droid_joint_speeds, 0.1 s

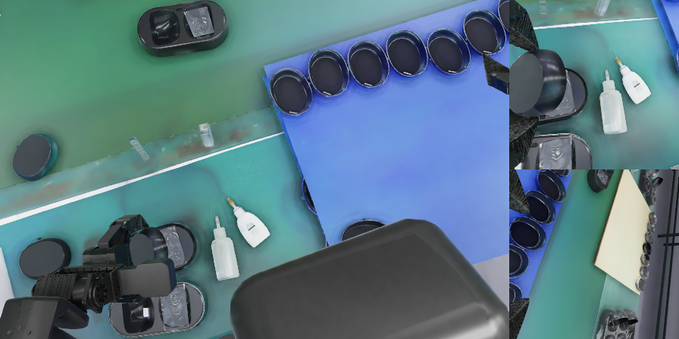R joints 15 -8 -41 -109 13 26 67, 378 -441 228, 76 31 -58, 37 -93 -1, 95. L joints 30 47 -14 -121 -40 11 -52, 228 208 98, 17 -35 -92, -95 18 -24, 78. Camera 147 43 1168, 15 -5 -99, -31 -95 0

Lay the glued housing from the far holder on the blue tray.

[0.00, 0.00, 0.00, 0.00, 0.00, 0.00, 0.00, 0.00, 0.01, 0.19, 0.29, 0.73, 0.81, -1.12, 0.33, 0.61]
